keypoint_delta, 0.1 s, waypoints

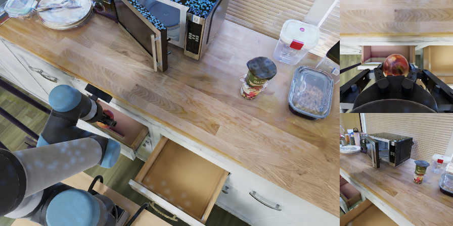R -248 838 403, 14 96 24, 86 0 -51, 67. Camera 879, 0 89 46, 100 0 0

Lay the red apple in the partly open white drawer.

R505514510534500481466500521
